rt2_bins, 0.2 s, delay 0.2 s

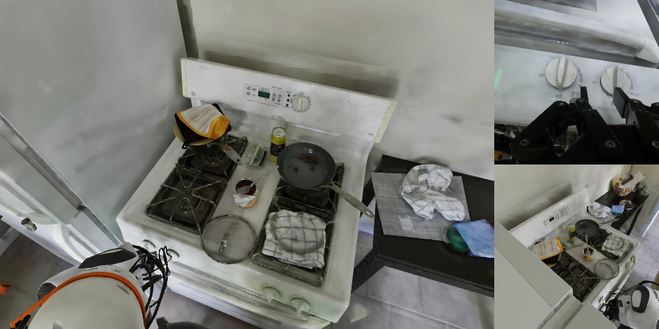R 346 377 -7, 58 0 -81, -8 100 -5, 38. Camera 152 -8 816, 59 18 -79, 29 -96 0

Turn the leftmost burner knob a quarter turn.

0 126 134 122 132 116 121 145
